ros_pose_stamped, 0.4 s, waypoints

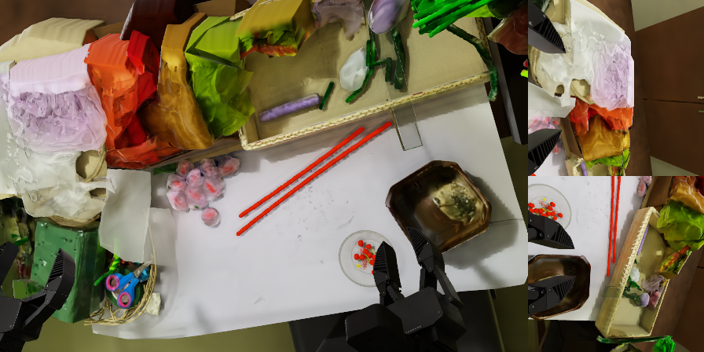R 253 -166 134, 67 13 -73, 35 -92 15, 37. L 372 331 252, 79 -22 -58, -27 -96 -1, 94. Camera 394 -284 855, -1 37 -93, -24 -90 -36
right_pose: {position: {x: 0.2529, y: -0.1659, z: 0.1342}, orientation: {x: 0.910, y: 0.195, z: 0.365, w: 0.006}}
right_gripper: {position: 0.0371}
left_pose: {position: {x: 0.3718, y: 0.3306, z: 0.2520}, orientation: {x: 0.879, y: -0.124, z: 0.456, w: 0.060}}
left_gripper: {position: 0.0944}

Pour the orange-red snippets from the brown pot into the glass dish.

finished: true
